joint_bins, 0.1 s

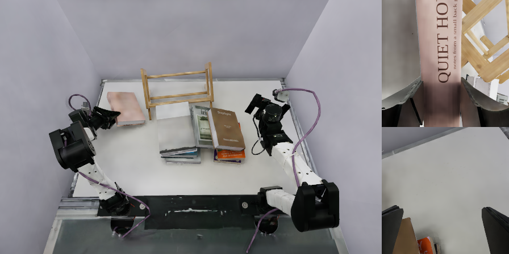R joints 7 65 39 12 20 16, 379 -311 228, 95 -24 -22, -28 -94 -19, 86. L joints 29 109 51 26 47 -48, 433 387 90, 86 -35 -36, 21 -41 89, 36. Camera -171 8 956, 52 0 -85, -1 -100 0

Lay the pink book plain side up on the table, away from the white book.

128 128 128 128 128 128 255 128 128 128 128 128 128 0
